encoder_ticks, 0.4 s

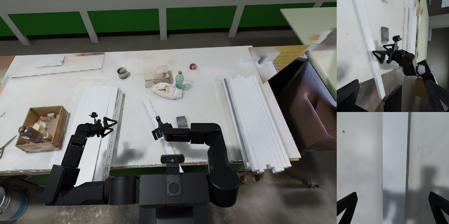R joints -61 7 92 -88 -73 -60 59, 448 53 78, 29 12 -95, 38 -92 0, 97. L joints 11 -68 0 105 133 24 -62, 391 331 312, 38 -81 -45, 4 -47 88, 89. Camera -156 16 1273, 55 -1 -84, -4 -100 -2
1350,2130,3098,1046,1221,1366,2720,97,2175,1274,2045,3246,3557,2318,1344,89

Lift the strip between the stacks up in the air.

1406,2097,3095,1187,1215,1457,2660,72,2177,1314,2080,3251,3519,2353,1311,90
